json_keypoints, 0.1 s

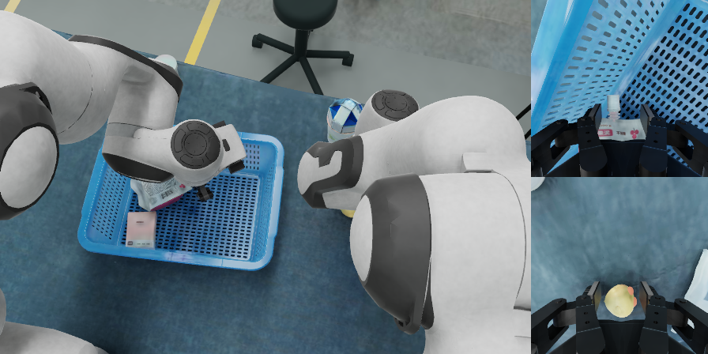R 454 -145 25, -8 3 -100, -29 -96 0, 44. L 433 180 42, 27 22 -94, -72 -61 -34, 45. Camera 18 -76 1033, 40 10 -91, 24 -97 0
{"right": {"points": [463.1, -148.6, 144.1, 463.1, -114.8, 24.6, 444.5, -175.9, 24.4]}, "left": {"points": [400.9, 153.4, 154.2, 409.7, 159.7, 30.4, 456.3, 199.3, 52.8]}}

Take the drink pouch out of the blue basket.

{"right": {"points": [461.2, -147.9, 145.2, 461.6, -114.5, 25.6, 443.1, -175.7, 25.5]}, "left": {"points": [402.6, 153.6, 150.2, 410.7, 159.8, 26.3, 457.3, 199.3, 48.3]}}
